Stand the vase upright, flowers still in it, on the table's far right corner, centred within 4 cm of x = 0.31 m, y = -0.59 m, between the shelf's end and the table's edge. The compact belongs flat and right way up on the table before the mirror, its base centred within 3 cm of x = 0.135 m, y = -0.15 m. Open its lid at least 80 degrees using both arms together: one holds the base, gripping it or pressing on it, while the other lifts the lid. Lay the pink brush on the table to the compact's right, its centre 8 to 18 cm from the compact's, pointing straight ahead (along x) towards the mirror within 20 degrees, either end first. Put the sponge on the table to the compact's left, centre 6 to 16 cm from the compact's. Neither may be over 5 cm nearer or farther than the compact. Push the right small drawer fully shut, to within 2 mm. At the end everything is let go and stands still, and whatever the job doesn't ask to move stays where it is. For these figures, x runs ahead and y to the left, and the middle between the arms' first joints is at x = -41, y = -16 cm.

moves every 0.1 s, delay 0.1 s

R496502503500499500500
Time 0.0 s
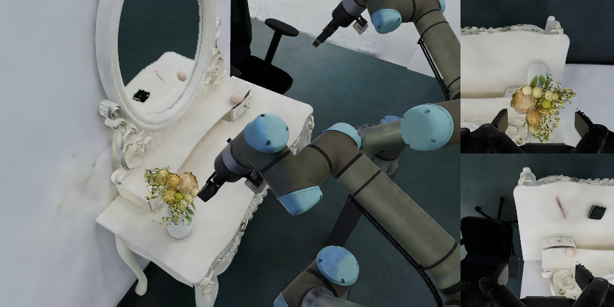C551 R578689540460588526445499416087 L483690380460588525450502414087

R485509513500496500500
R468521524500491500500
R450535532500486500500
R433549532500482501500
R420563527500480501500
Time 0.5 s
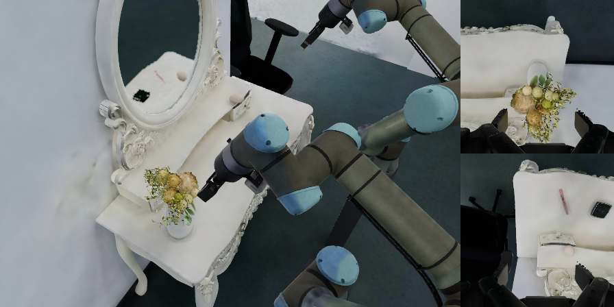C551 R562700551456588520459500409087 L483690380460588525450502414087

R412576515500479501500
R409584500500478501500
R413588486500479501500
R422585474500480501500
R437577468500484500500
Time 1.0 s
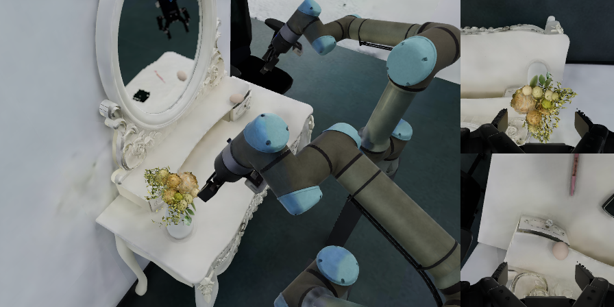C551 R522737551451587504491500400087 L483690380460588525450502414087

R454561469500487500500
R472539479500492500500
R488518490500496501500
R497505497
hold
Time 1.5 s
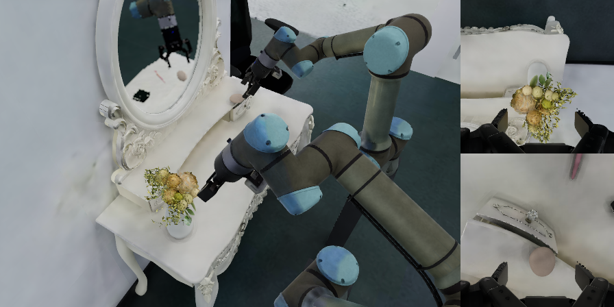C551 R509754542450586498503500400087 L483690380460588525450502414087

hold
hold
R497505500500500500480
R494510500500500500480
R491514499500500499481
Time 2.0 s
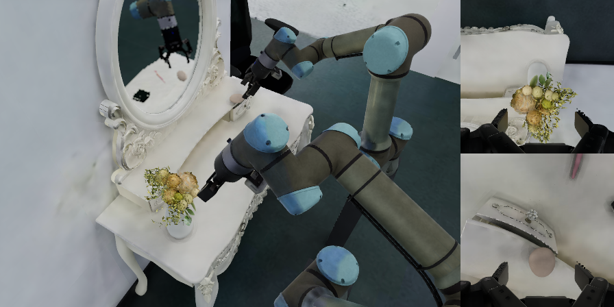C551 R509756542450586498503500400070 L483690380460588525450502414087

R491514499
R490513499
R491513499
R490513498
R493510499500500500460
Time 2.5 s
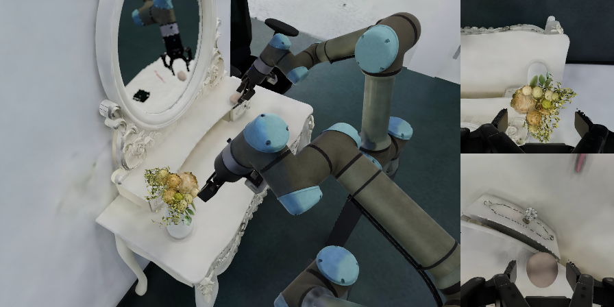C551 R505762542450587498503500400068 L483690380460588525450502414087

R495507500500500500460
R497502500500500501460
R498501500500500501468
R499500499500500500478
R500501500500500499478
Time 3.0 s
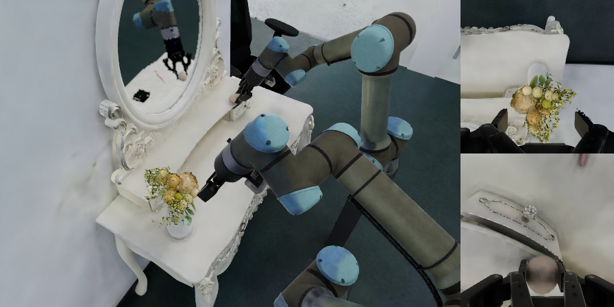C551 R503764542450586498503500400040 L483690380460588525450502414087

R501489498500499500478
R501476495
R507466479500493500490
R512465465501489500490
R516464454501485500490
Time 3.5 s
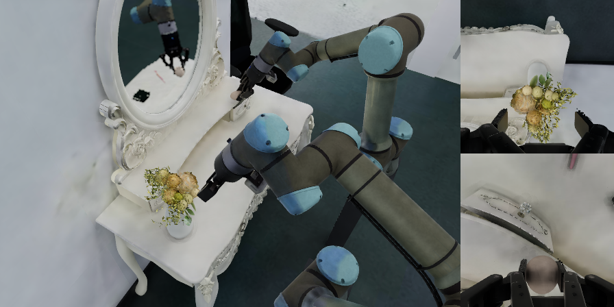C551 R506754535451587494511500401040 L483690380460588525450502414087

R517465453500485500490
R511477470500490500490
R504490487500496500490
hold
hold
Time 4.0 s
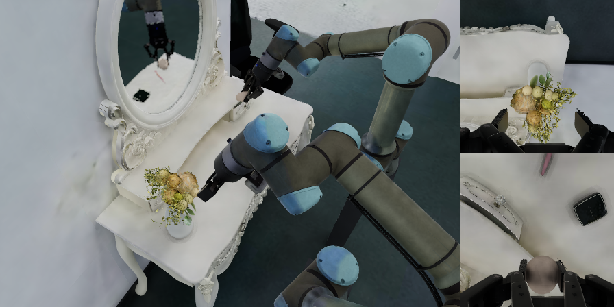C551 R510746523452587488523500403040 L483690380460588525450502414087

hold
R494503495
R479514479
R460528456500499499490
R444542431501499498490
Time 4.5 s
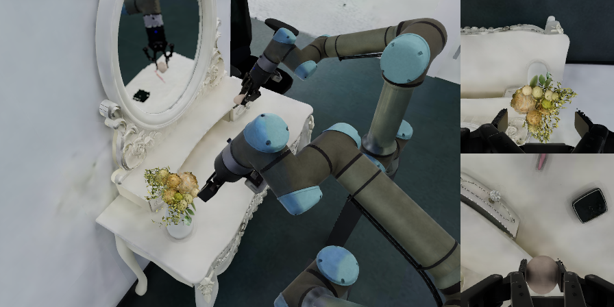C551 R503750516452587488524500403040 L483690380460588525450502414087

R438551409
R440557391
R451557384
R464553388499500501490
R478544405499501502490
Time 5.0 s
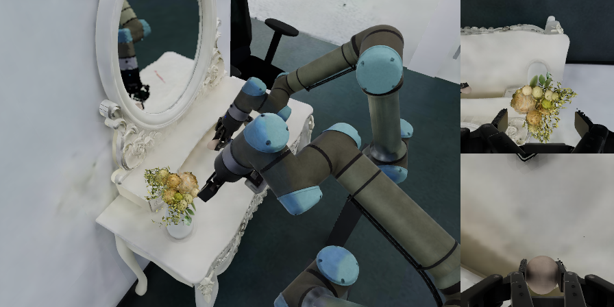C551 R479775469453588488524500403040 L483690380460588525450502414087

R489529437
R496513472
R499502494
hold
hold
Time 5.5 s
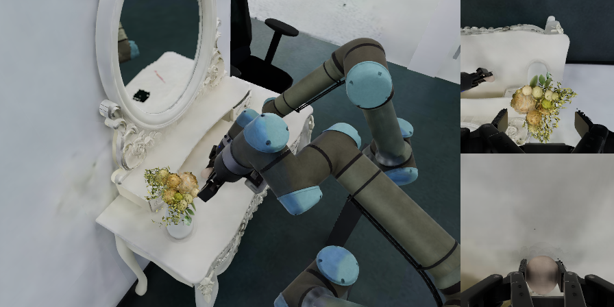C551 R476782453452587488523500403040 L483690380460588525450502414087

hold
R500505500
R500511500
R500517500
R501514500
R501509500
R501505500500500500524
R501504500500500500524
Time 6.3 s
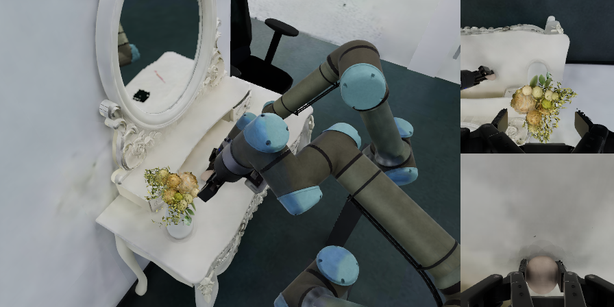C551 R476787453451587488523500403040 L483690380460588525450502414087

R501503500500500500524
R501502500500500500515
R503491501
R506481501
R509471496499500502500
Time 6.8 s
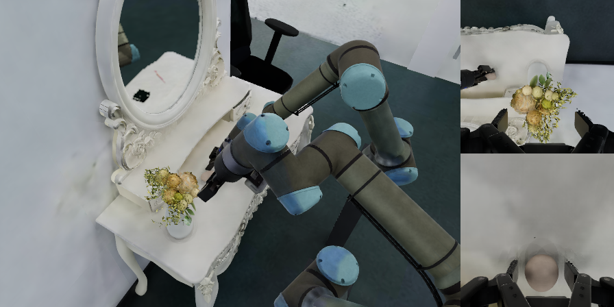C551 R477784453451587488523500403063 L483690380460588525450502414087

R511471490499500505500
R514469476498501511508
R517467464497502516508
R519466457496502519514
R519466458496502519507
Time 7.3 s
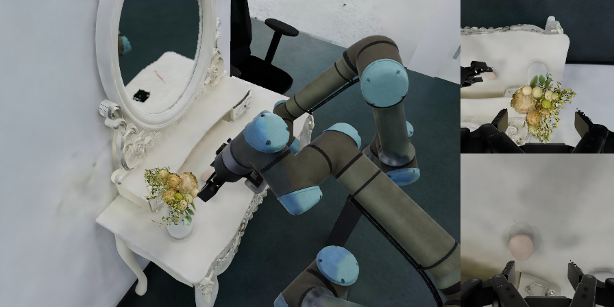C551 R483769442436576487521501402072 L483690380460588525450502414087

R519467458496502518512
R519467458496502518506
R513479473498501512505
R506491489499500505500
hold
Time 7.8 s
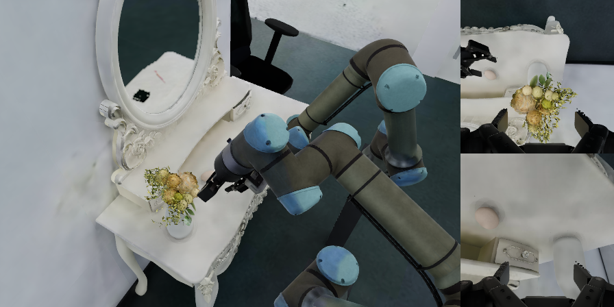C551 R489758428420559485519501402084 L483690380460588525450502414087

hold
hold
hold
R491497494500500503500
R470489476500501511500
R449481452498502521500
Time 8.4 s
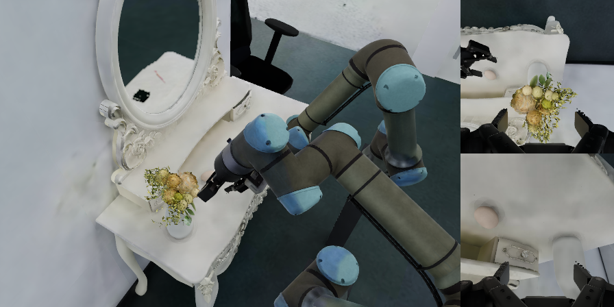C551 R486756425418555485519502402084 L483690380460588525450502414087

R445479435496503527500
R458484434493503526500
R476491450494502518500
R491497476496500508500
R498500494
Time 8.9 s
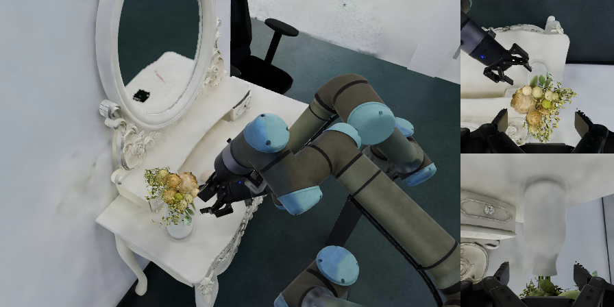C551 R469749401404524486515500401084 L483690380460588525450502414087

hold
hold
hold
R494500498
R488500497
R484501496
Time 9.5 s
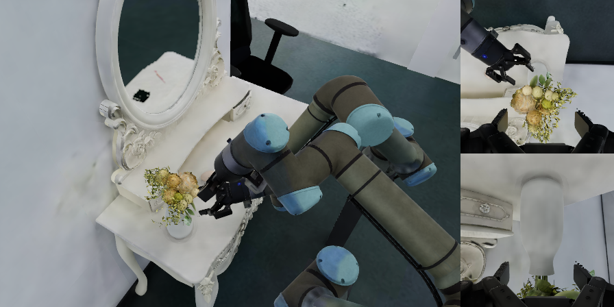C551 R467749401404524485515500401084 L483690380460588525450502414087

R484501497
R484501497
R484501497
R488502497
R488501497
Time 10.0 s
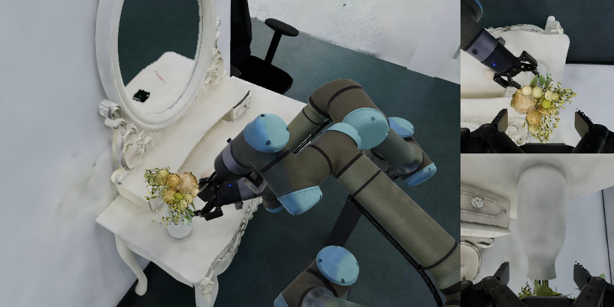C551 R460749399404524485515500401084 L483690380460588525450502414087

R487501497
R484501497
R484502497
R484501497
R484501497
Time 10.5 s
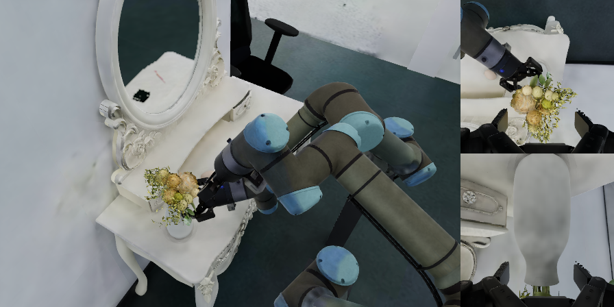C551 R453749398404524485515500401084 L483690380460588525450502414087

R487501498
R491501498500500500460
R494501499500500500460
R497501499500500500460
R499502500500500500460
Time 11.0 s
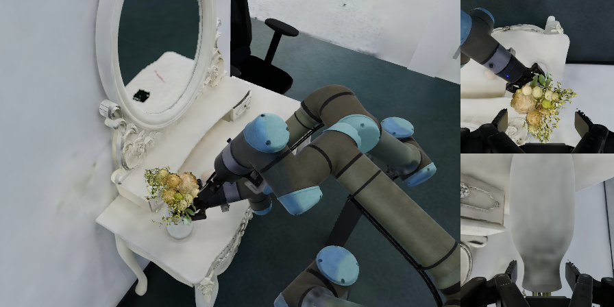C551 R449749397404524485515500401050 L483690380460588525450502414087

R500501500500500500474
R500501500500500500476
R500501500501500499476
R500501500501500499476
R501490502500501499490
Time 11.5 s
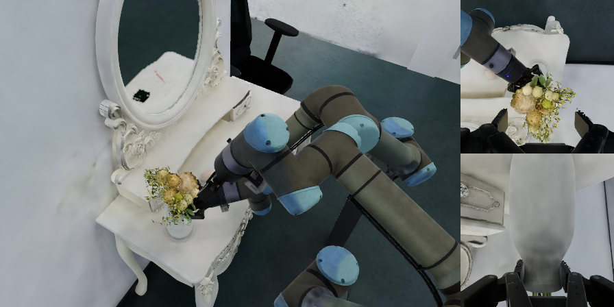C551 R449749397404524485515500401048 L483690380460588525450502414087

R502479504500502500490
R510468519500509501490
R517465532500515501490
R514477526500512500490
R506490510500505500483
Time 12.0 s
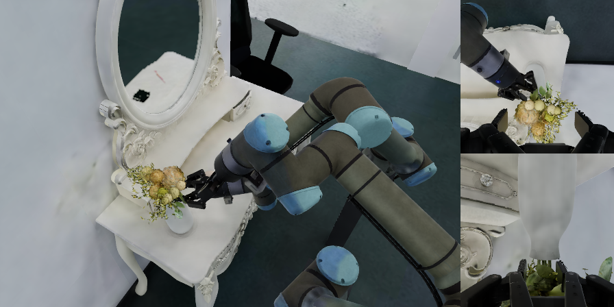C551 R454738406403524499501500400028 L483690380460588525450502414087

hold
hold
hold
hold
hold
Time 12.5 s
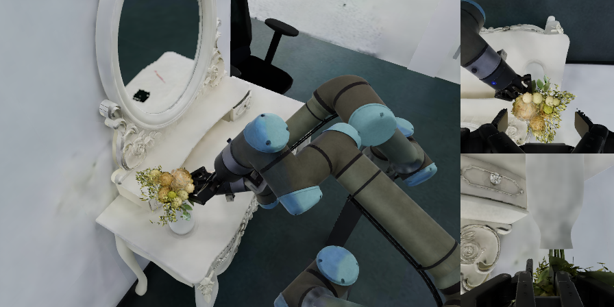C551 R454738406403524499501500400024 L483690380460588525450502414087

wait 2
R505503500500499500511
R511505499500499500511
R515507499500499500510
R515504500
R514504500
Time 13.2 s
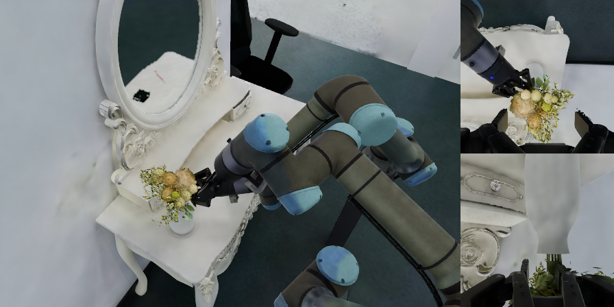C551 R458740406403524498502500400035 L483690380460588525450502414087

R513504500
R511504500
R507502500
R504503499500498501524
R502504498500497502524
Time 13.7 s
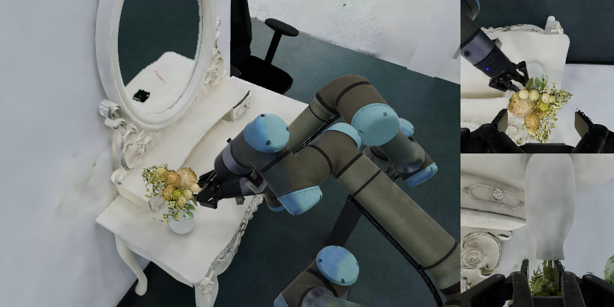C551 R462742406403524498503500400036 L483690380460588525450502414087

R502507498500496502523
R501508498500497502510
R501507498500497502500
R501507499500497502500
R501505500
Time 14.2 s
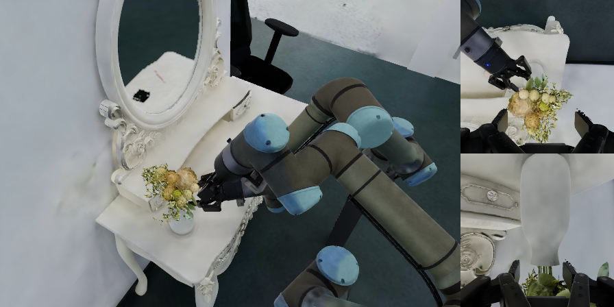C551 R463745404402520492508500400059 L483690380460588525450502414087

R501505500500498500525
R501504499500498500525
R501505499500498501523
R501505500500499501510
R501504500
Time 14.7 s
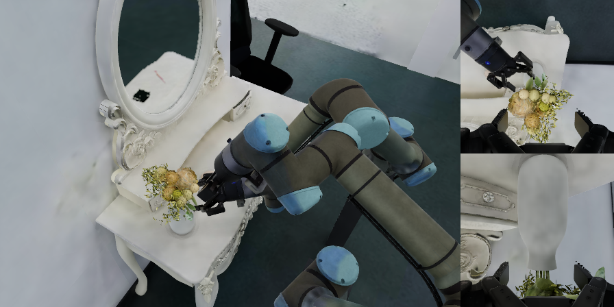C551 R463747404402519489511500401084 L483690380460588525450502414087

R501503500500499501500
R501503500
R500504500500498501500
R500503500
R501503500
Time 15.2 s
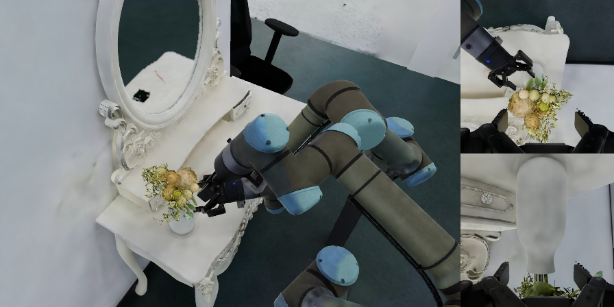C551 R463748403402517487513500401084 L483690380460588525450502414087

R501503500500499500500
R501504499
R501504499500498501500
R501503500
R501503500
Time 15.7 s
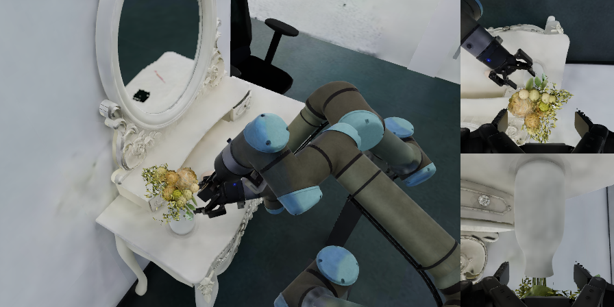C551 R463749403402516485515500401084 L483690380460588525450502414087

R500503500
hold
hold
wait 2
R494500500
R488500499
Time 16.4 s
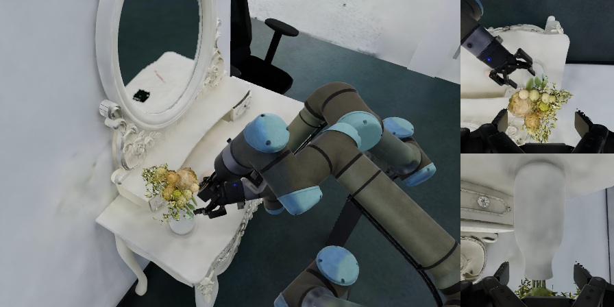C551 R463750402402516485515500401084 L483690380460588525450502414087

R484500498
R484500499
R484500499
R483500499
R483500499
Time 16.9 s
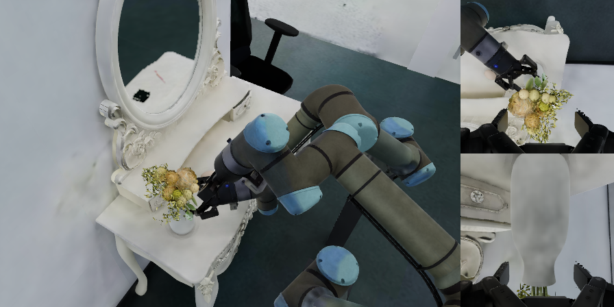C551 R456749401402516485515500401084 L483690380460588525450502414087

R487500499
R492501500500499500460
R495501500500499500460
R496500501500500500460
R498500501500501500460
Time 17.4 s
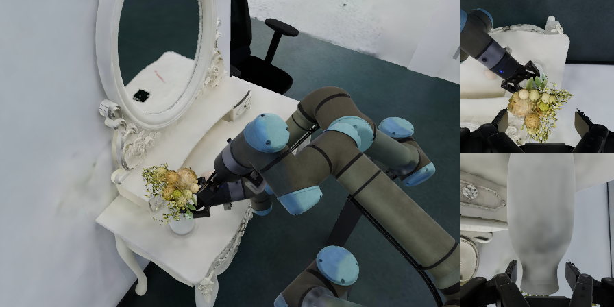C551 R452749401403516484516500401051 L483690380460588525450502414087

R500500501500500500474
R500500500500500500474
R500500500500500500474
hold
R501489502
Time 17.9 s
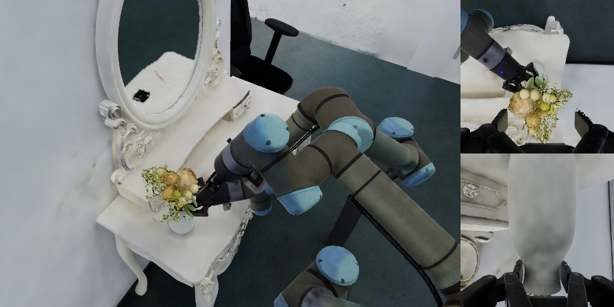C551 R452749401402516485515500401050 L483690380460588525450502414087

R502478504500502500490
R510467520499509500490
R517464534499515501490
R514476527500512501490
R506488511500505501490
